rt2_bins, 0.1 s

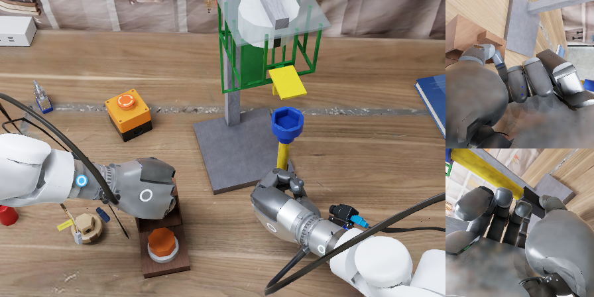R 525 -61 110, 98 -7 -20, -8 -100 -4, 19, tips -45 -146 237, -46 -176 237, -11 -127 172, 11 -127 167, 23 -134 139. L 482 163 114, 76 6 -65, 9 -100 0, 0, tips -61 160 214, -64 166 216, -32 148 128, -13 150 125, 2 166 111. Camera -5 -6 892, 60 6 -80, 7 -100 -2

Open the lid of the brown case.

0 128 128 128 128 128 128 255 128 128 128 128 128 128 128 128 128 128 128 128 128 128 128 123 129 130 122 132 134 255 128 128 128 128 128 128 128 128 128 128 128 128 128 128 128
